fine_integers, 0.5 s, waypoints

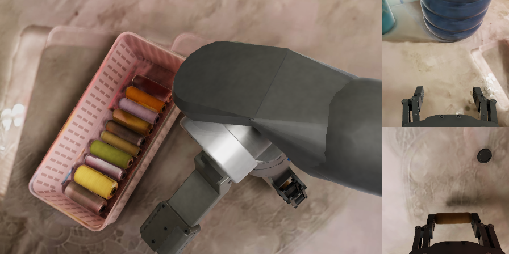R 272 -121 45, -1 0 -100, 57 82 -1, 54. L 257 438 240, 74 -30 -60, -36 -93 1, 72. Camera 187 -178 692, 18 24 -95, 20 -96 -20
27217,-12068,4542,-9359,-29890,97,5432,25741,43790,23965,26164,-4796,13066,7229

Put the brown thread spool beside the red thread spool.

37561,4348,11171,-5181,-31004,37,4890,25741,43790,23966,26164,-4796,13066,7240
